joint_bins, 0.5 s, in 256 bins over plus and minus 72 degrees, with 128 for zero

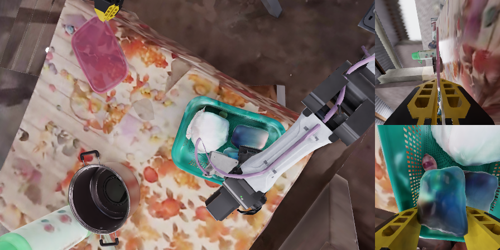R joints 166 133 114 -61 8 56, -473 -87 -142, -14 17 -98, 94 33 -8, 58. L joints 121 127 40 79 -63 84, -332 493 -127, -100 -7 -7, 7 -1 -100, 2. Camera -211 -134 696, -28 27 -92, 47 -80 -38

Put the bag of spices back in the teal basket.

128 129 127 130 128 128 127 128 128 128 128 128 128 0
